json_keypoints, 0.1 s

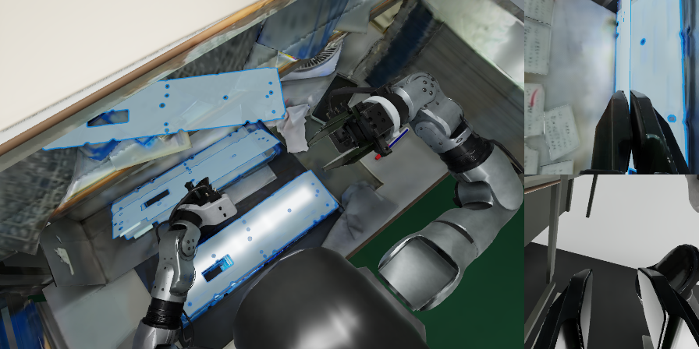R 188 -136 368, 6 100 7, -96 8 -25, 31. L 351 -6 94, 57 -67 -48, -62 4 -78, 2. Camera 118 19 718, 26 -20 -94, -62 -79 0
{"right": {"points": [180.2, -255.0, 359.6, 212.5, -137.7, 374.7, 163.4, -133.6, 361.9]}, "left": {"points": [282.7, 74.6, 151.7, 344.0, -5.3, 85.5, 357.6, -6.1, 102.6]}}

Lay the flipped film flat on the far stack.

{"right": {"points": [180.1, -255.1, 359.4, 212.7, -137.7, 374.5, 163.2, -133.5, 361.6]}, "left": {"points": [293.8, 69.8, 137.8, 357.6, -9.8, 73.8, 369.4, -10.9, 90.0]}}
